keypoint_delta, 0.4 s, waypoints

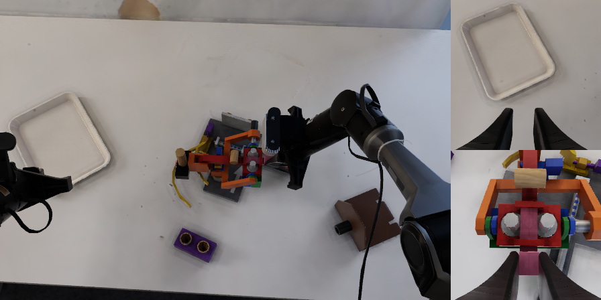R 81 753 337, -52 85 3, 7 1 100, 15. L -331 626 250, -9 81 59, 99 3 11, 17. Camera 873, -2 90 43, 100 2 0

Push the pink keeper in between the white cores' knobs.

R494500500500500504500500496 L500500501497500499505500500
